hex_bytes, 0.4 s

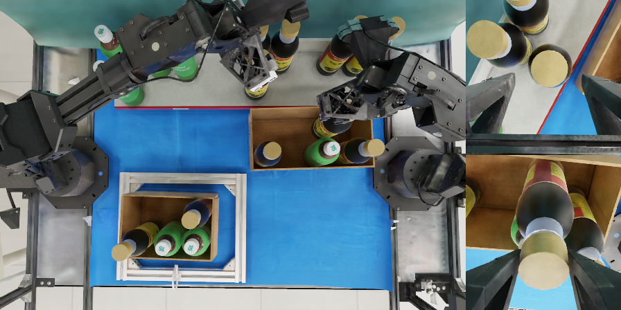R 218 587 120, 2 100 -2, 99 -2 13, 35. L 35 535 222, 41 88 22, 46 0 -89, 53. Camera 870, -2 100 6, 100 2 0

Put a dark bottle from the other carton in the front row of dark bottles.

8057F560B8027F866FFFF8038007FA8008008001AC
